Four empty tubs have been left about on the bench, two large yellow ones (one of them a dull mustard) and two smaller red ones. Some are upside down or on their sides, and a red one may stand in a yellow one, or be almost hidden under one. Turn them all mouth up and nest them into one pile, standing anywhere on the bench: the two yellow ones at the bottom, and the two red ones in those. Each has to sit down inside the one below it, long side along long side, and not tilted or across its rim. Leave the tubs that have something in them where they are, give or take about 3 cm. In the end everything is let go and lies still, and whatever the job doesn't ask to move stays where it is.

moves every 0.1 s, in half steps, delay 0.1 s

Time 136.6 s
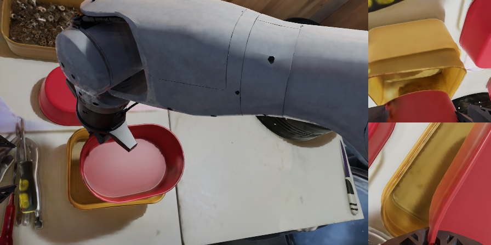C559 R516642290511599489567484427004e568533272 L487638275572563529484475595056e442591177

R495500526500504500497
R491500551500508500497
R489506559502512501497
R488510552500512500497e507542538
R493516532500506500497e512540538
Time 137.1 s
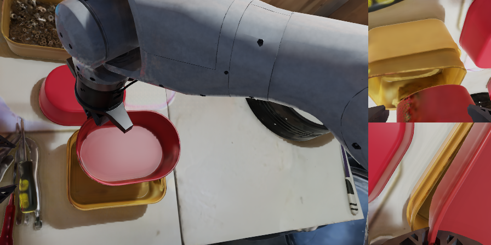C559 R514642300511599489562485423004e567537275 L487638275572563529484475595056e442591177

R491522511
R497520501
R499518502
R499518502e512520518
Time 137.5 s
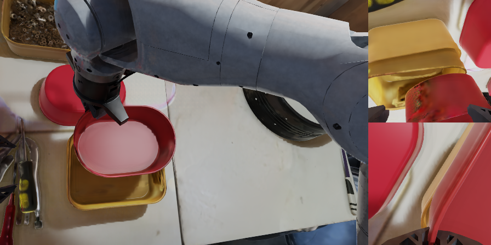C559 R513645302510599488561485422004e569542279 L487638275572563529484475595056e442591177

R502522501e513524521
R501518494
R503514493
R504498491
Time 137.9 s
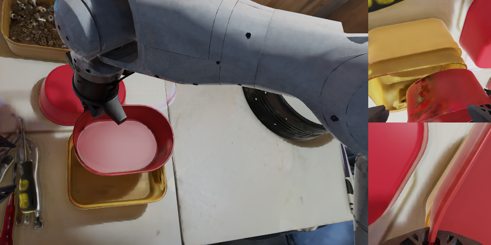C559 R513647303509599488561485422004e570544282 L487638275572563529484475595056e442591177

R502478495
R503472479
R504474467
R507484459e525484502
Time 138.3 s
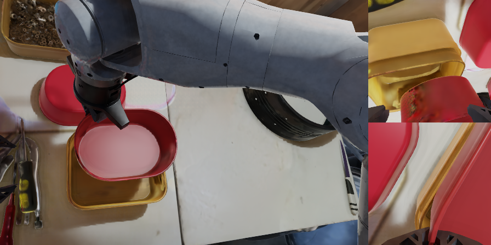C559 R514644299510599488561484422004e571542281 L487638275572563529484475595056e442591177

R509492460e527490508
R504498471
R502500490
hold
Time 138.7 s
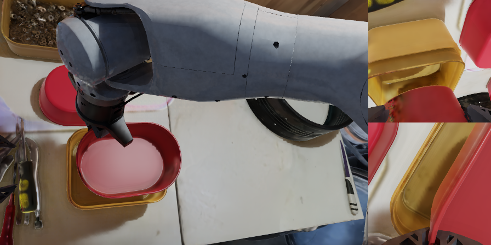C559 R515643293510599488561484422004e575540281 L487638275572563529484475595056e442591177

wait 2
R497514501503500499497
R496530500505500498497
R497530497
R501522498
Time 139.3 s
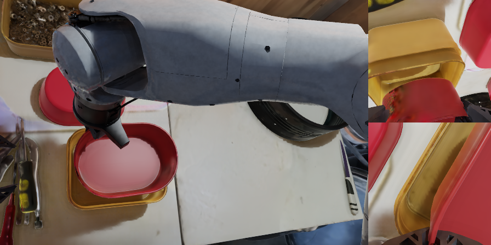C559 R514646293510599490561486422004e574541282 L487638275572563529484475595056e442591177

R500526500e502524514
R500532500e503530519
R498538495
R499540497
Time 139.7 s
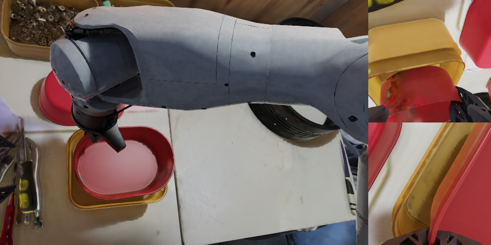C559 R514652293511599491561486422004e573545284 L487638275572563529484475595056e442591177

R500532500
R500524500
R500512500500500500519
R501506498500500500519e506510507
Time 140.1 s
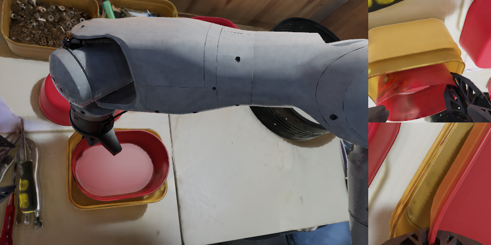C559 R514657293511599490561486422006e572549285 L487638275572563529484475595056e442591177

R500502500500500500513e506508507
R500502496
hold
hold
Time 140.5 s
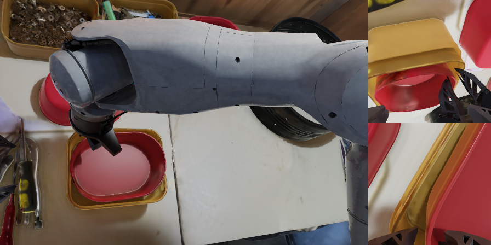C559 R514658293511599490561486422021e573549286 L487638275572563529484475595056e442590178

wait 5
R498472504 L497498516487490499500
R495446507 L497498531476480496500
R492416512501510503500 L495498546465470495500
R496400514500520504500 L493500556457462494500
R508442526505552509500 L495500561451458492500
